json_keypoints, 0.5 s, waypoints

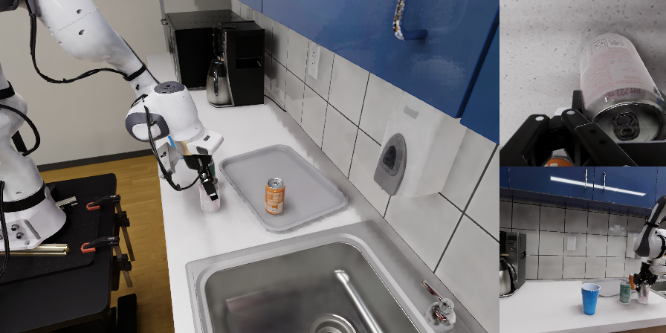R 505 -87 68, 23 0 -97, 2 100 1, 59. Camera 392 -842 676, 24 79 -57, 95 -30 -1
{"arm": {"points": [477.4, -87.0, 184.9, 504.5, -126.1, 68.0, 505.9, -47.6, 68.4]}}

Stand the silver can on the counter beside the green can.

{"arm": {"points": [491.5, -88.2, 184.7, 522.7, -108.5, 69.0, 523.7, -70.4, 68.8]}}
